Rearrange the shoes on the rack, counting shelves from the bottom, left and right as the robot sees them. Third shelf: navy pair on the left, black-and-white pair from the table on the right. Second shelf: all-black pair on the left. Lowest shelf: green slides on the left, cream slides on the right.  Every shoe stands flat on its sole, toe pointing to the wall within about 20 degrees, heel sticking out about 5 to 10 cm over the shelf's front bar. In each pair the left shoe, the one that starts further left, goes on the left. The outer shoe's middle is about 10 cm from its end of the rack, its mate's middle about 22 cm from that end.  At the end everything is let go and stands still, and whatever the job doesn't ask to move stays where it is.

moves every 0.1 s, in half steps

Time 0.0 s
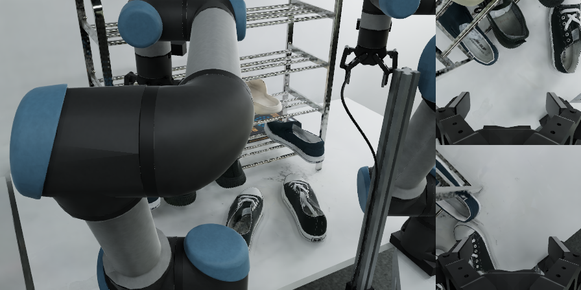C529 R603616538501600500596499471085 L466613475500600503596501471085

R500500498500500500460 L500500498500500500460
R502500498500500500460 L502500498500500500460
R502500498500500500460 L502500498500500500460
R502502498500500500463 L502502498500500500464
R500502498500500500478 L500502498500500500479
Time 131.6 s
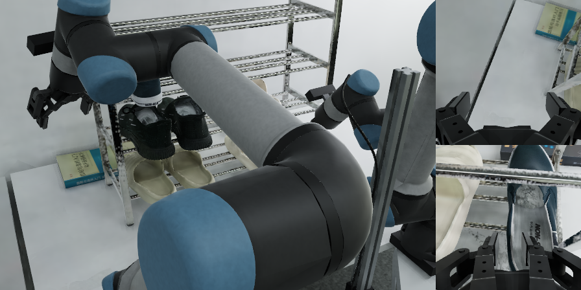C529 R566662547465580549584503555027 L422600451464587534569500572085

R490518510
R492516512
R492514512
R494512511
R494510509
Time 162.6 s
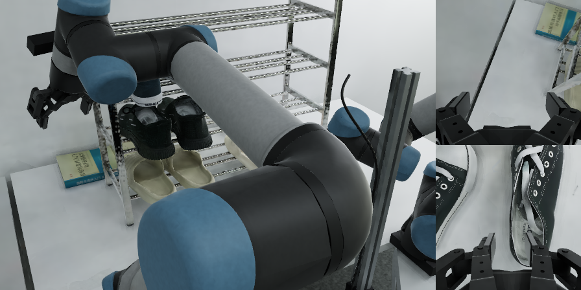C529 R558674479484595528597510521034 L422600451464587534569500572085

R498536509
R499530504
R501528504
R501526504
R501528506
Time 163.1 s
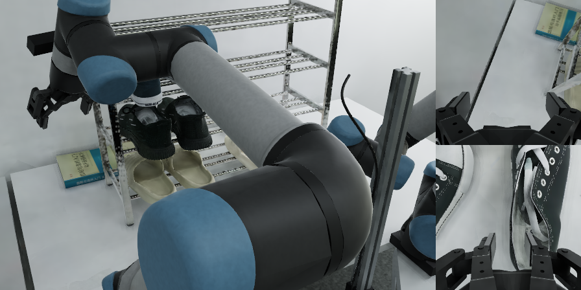C529 R557680481484595528597510521034 L422600451464587534569500572085

R499526506
R501524504
R500522502
R502518502
R500518502
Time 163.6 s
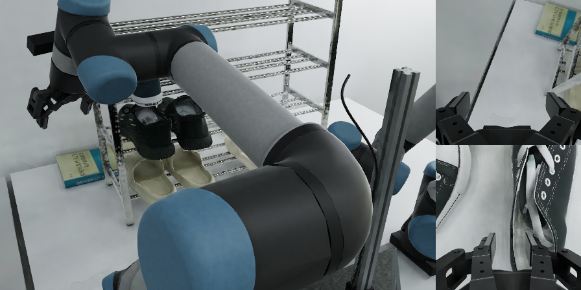C529 R556684482484595528597510521034 L422600451464587534569500572085

R502516502
R502516502
R502514502
R502510502
R504506499500498500466
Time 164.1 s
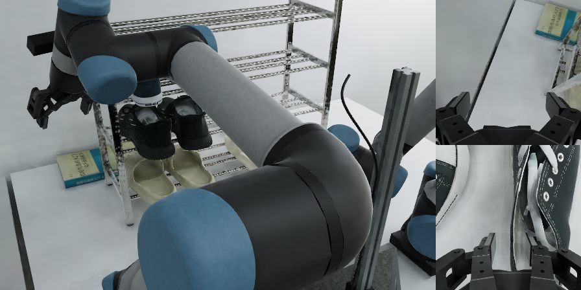C529 R556686483484595528597510521034 L422600451464587534569500572085

R504504499500498500466
R504504497500500500467
R504504497500500498482
R504502497500500498494
R502502500500498498495
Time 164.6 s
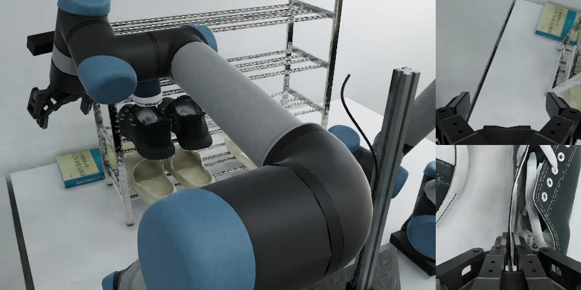C529 R556686483484595528597510521005 L422600451464587534569500572085

R502502500500500500495
hold
hold
hold
hold
R502486498
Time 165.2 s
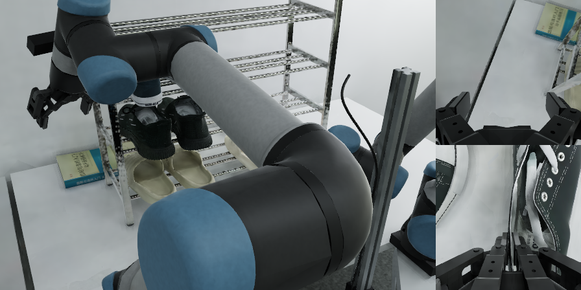C529 R556686483484595528597510521005 L422600451464587534569500572085

R502472498
R502474500
R500488502
hold
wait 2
R495492497498498500495
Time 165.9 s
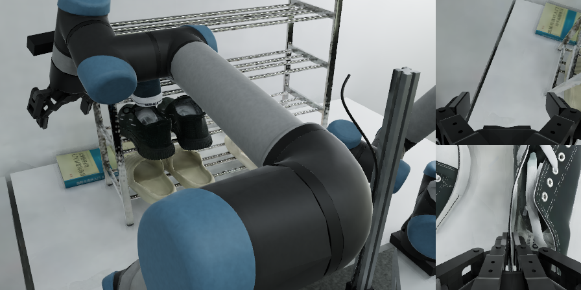C529 R557683482485595528597510521005 L422600451464587534569500572085

R493478485494496501495
R490456469491492504495
R491438457487488505495
R494430450485486507495
R499434453487488505495
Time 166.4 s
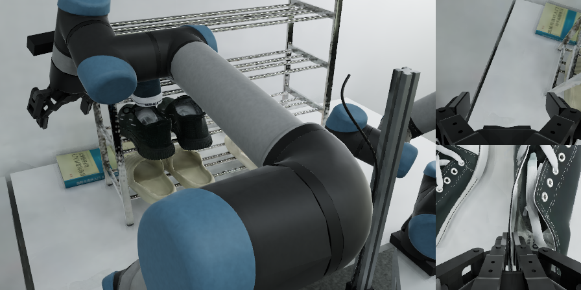C529 R556673474481596518595514527005 L422600451464587534569500572085

R501454465491492504495
R499476484
R497492496
R496496503
R496496503
R496496501
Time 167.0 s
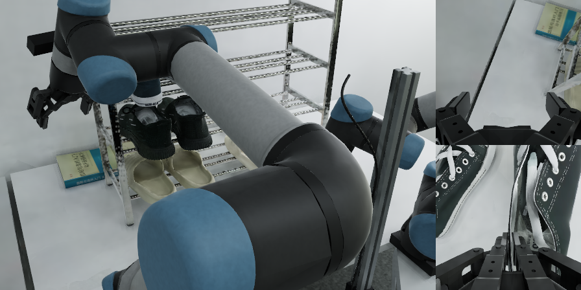C529 R556669471479597514594516529005 L422600451464587534569500572085

R498496500
hold
hold
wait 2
R489474515503500505495
R469402547509498514495
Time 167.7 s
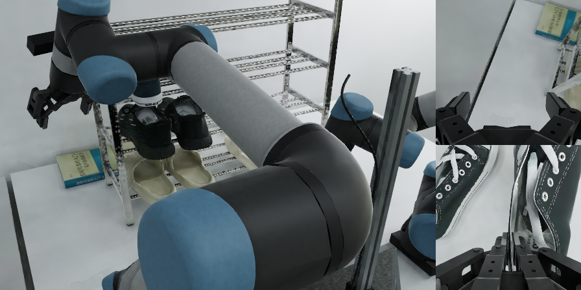C529 R554665473477596516594517529005 L422600451464587534569500572085

R456304586518496527495
R474224603527494533495
R493304567521496522495
R522304547524496520495
R538318525524498518495
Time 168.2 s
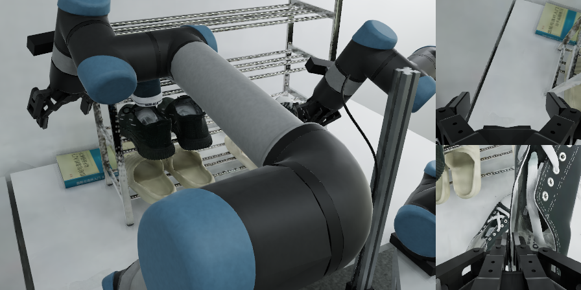C529 R552619488459586530588529536005 L422600451464587534569500572085

R544308524526498519495
R526412505512498508495
R508480500
hold
hold
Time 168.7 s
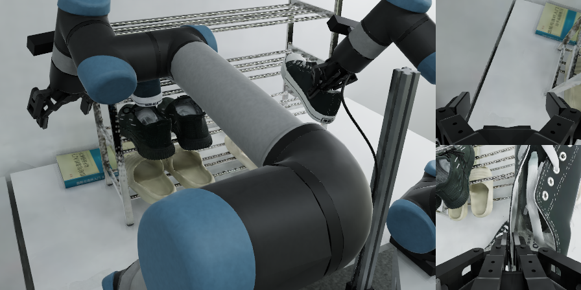C529 R556602490454581536586531540005 L422600451464587534569500572085

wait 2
R496496511500500498495
R487484546500498490495
R477470597496494482495
R473462646493490475495
R478462682489488474495
R487470699489486474495
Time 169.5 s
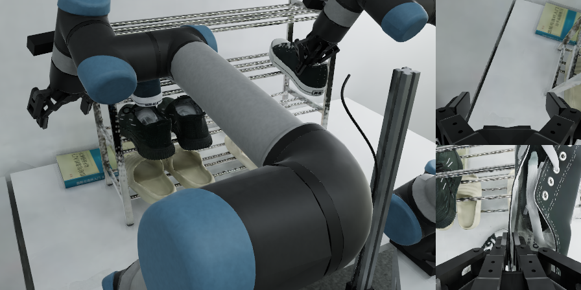C529 R552594517465589530588519544005 L422600451464587534569500572085

R501482696487488478495
R512492667487490484495
R513498612490494490495
R507500554495496497495
R501502514
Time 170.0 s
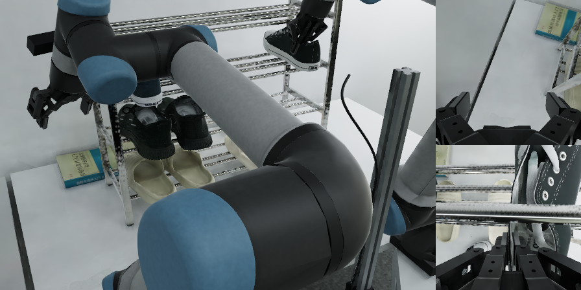C529 R553593545472594522586514548005 L422600451464587534569500572085

hold
hold
hold
R500514500500498502495
R500526500501498504495
R500526500
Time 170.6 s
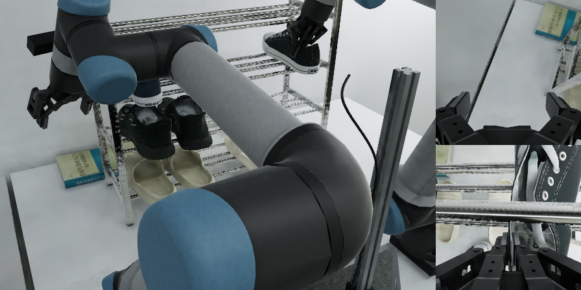C529 R553595545471593522586516549005 L422600451464587534569500572085

R500512500501498504529
R500502500500498502529
R500500500500500502529
R500502500500500500518
R500502500500500500505
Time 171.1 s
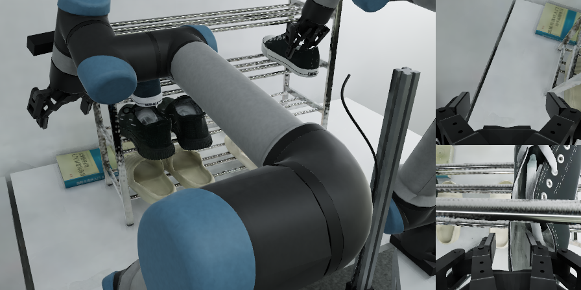C529 R553596545469593522585516550034 L422600451464587534569500572085

hold
hold
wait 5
R511464492
R522430485
R529400480
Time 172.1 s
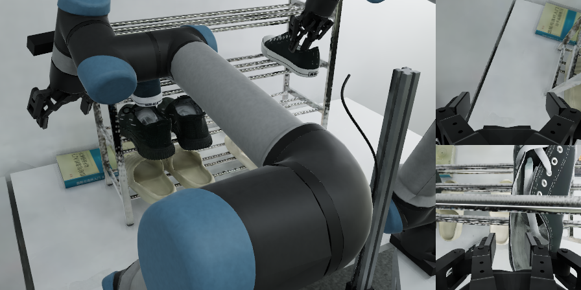C529 R555589543469593521585517550034 L422600451464587534569500572085

R527400482
R516432489
R507468496
R500496500
R500496500
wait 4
R498500498498502500500
R490504492496508501500
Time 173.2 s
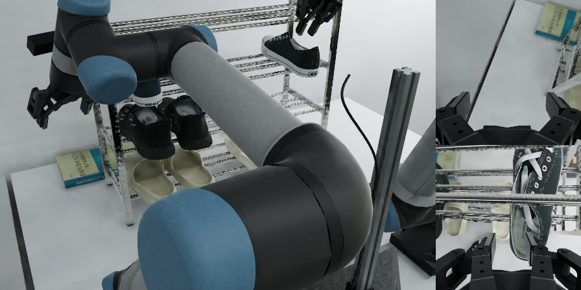C529 R558579541469593521586517549034 L422600451464587534569500572085

R478510482494516501500
R466516472492524502500
R458522464490530500500
R453528459488534500500
R452530455488534502500
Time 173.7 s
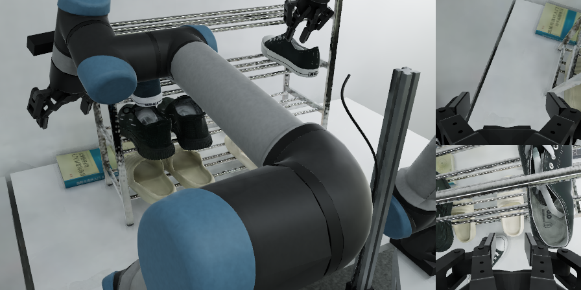C529 R550582534473594521593521529034 L422600451464587534569500572085

R454530454488534502500
R458526453490532502500
R463524459492530502500
R471520467494524501500
R482516481496514501500
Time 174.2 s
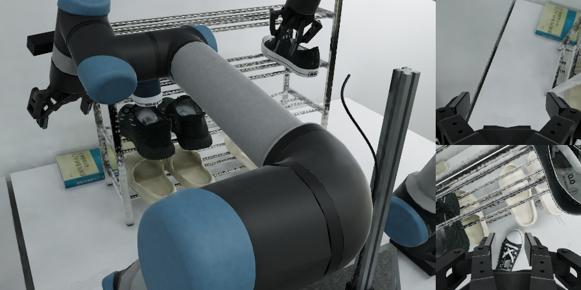C529 R541586525475594522597524506034 L422600451464587534569500572085

R490510492498506500500
R498506498
R500506500
R500506500
R500504500
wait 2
R496508499
R486522493495504497500
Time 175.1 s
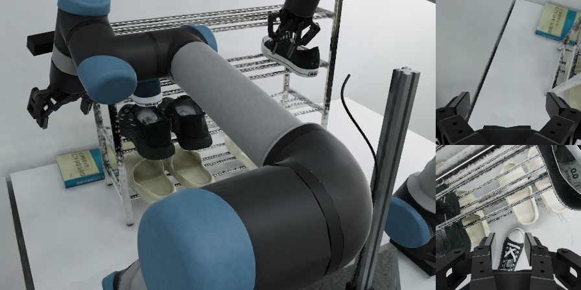C529 R540588524475594522597524505034 L422600451464587534569500572085

R470544484493506493500
R454568473490510490500
R441590459489514488500
R432608445487518486500
R428622429489518484500
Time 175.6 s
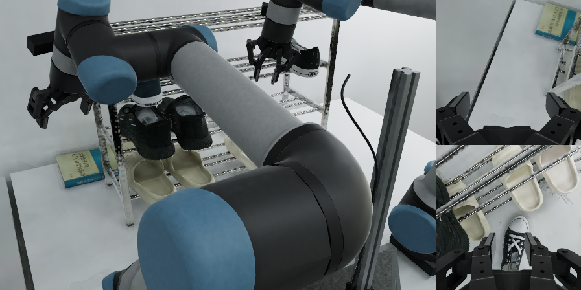C529 R529605515485598516598516493034 L422600451464587534569500572085

R429634412490518482500
R434644397494520479500
R442650385498522478500
R453650379501522477500
R468648374506520478500
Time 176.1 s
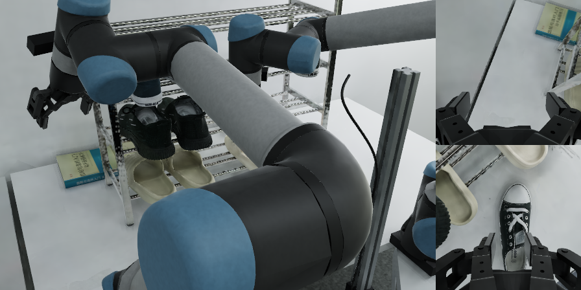C529 R516637491503599514597500477034 L422600451464587534569500572085

R480642373510518480500
R493632377513514483500
R504618387515514485500
R513602402514512489500
R515584422513510491500
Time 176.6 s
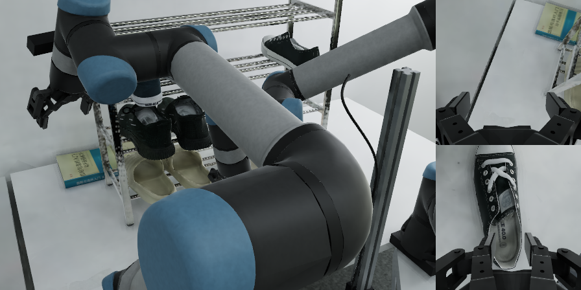C529 R515664466517596523594491466034 L422600451464587534569500572085

R515564442509506494500
R511540463507504494500
R507520482
R501506496
hold
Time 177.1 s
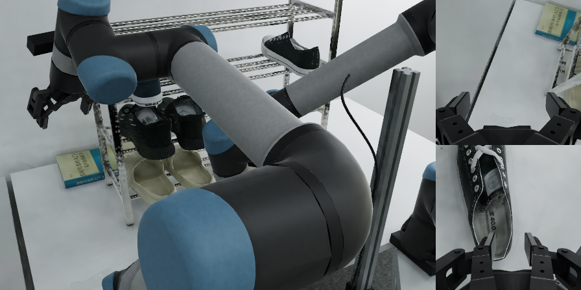C529 R517671460520594526592490463034 L422600451464587534569500572085

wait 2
R503512504
R506524507
R508532511
R507532513
R509530513498500500500
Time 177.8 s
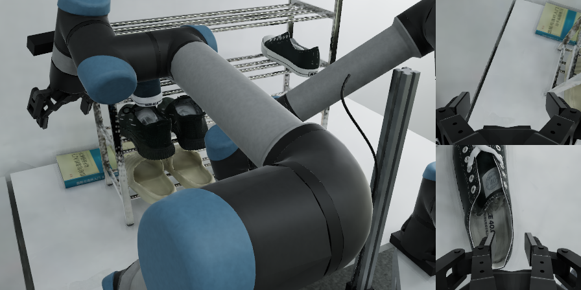C529 R518676461520594526592490463034 L422600451464587534569500572085

R506526511
R507524507
R506524507
R507526507
R506524507
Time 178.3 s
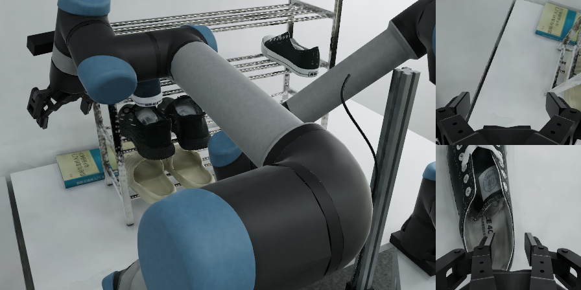C529 R519681463520595525592490463034 L422600451464587534569500572085

R505520505
R505518505
R505516505
R505516505
R503514504
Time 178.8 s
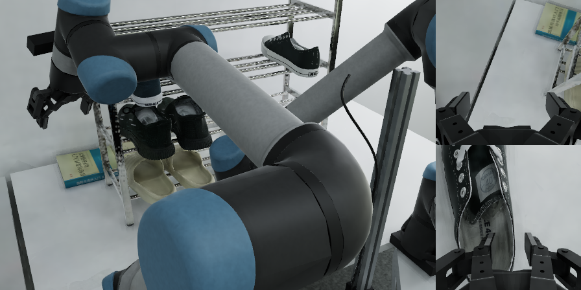C529 R520684464520595525592490463034 L422600451464587534569500572085

R505514503
R505512503
R505508503
R500504502500500500466
R500502502500500500466
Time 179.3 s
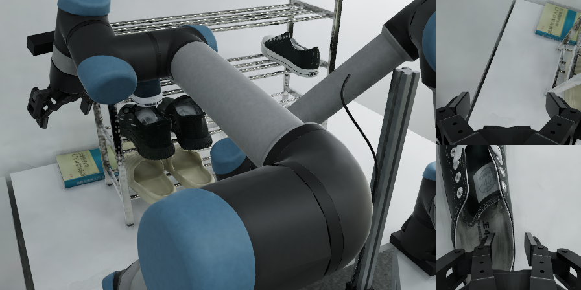C529 R520686464520595525592490463026 L422600451464587534569500572085

R500502500500500500467
R502502500500500500482
R500500500500500500494
R500500500500500500494
R500500500500500500494
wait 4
R500486500
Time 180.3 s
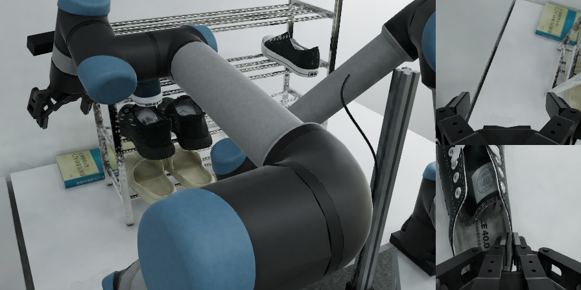C529 R520686464520595525592490463006 L422600451464587534569500572085

R500470500
R500472500
R498484500
R496494501
R496494501
